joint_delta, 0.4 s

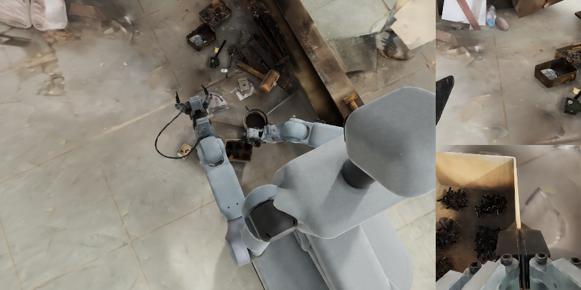R joints -67 67 -17 94 -4 -25 -19, 310 95 92, 34 63 -70, 90 -44 4, 2. L joints 79 -77 -32 -115 -9 23 4, 539 222 364, 96 -12 -26, -13 -99 -3, 101. Camera 63 314 1439, 20 -8 -98, -44 -90 -1

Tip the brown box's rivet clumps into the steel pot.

R719411454458458561270498
